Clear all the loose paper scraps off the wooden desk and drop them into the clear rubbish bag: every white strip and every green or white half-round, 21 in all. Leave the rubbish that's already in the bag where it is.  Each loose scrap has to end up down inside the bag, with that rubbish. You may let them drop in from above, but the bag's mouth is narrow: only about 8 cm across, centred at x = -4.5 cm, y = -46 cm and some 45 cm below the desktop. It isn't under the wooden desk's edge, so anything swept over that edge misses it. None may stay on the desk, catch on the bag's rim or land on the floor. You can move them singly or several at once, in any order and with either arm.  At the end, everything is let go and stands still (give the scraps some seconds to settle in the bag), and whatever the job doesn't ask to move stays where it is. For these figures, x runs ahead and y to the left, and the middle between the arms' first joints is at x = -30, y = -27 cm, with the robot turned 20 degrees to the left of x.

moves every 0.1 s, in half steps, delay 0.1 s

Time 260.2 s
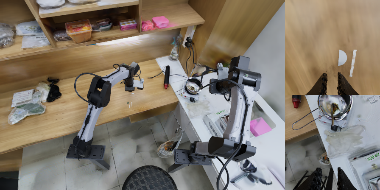C558 R593654356501589546600503492020 L485726403505599510500510400015

L496482468491504506500
L495482472492504503500
L496482476492502503500
L495484483
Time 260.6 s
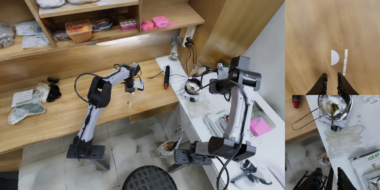C558 R593654356501589546600503492020 L485725401503600508499508400015

L496492489
L499498494
hold
L505500503
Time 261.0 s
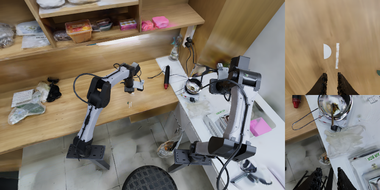C558 R593654356501589546600503492020 L484724399502600505498505400015

L505500503
L505498503
L505498503
L505500503
L505498503
L503498504
L503500504
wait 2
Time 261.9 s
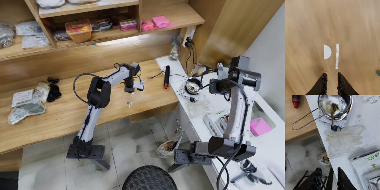C558 R593654356501589546600503492020 L485724399502600505498505400015

L500520498496500503500
L497540494493500505500
L495550493491500506500
L492562489487500508500
L491570485485500509500
L489578484483500509500
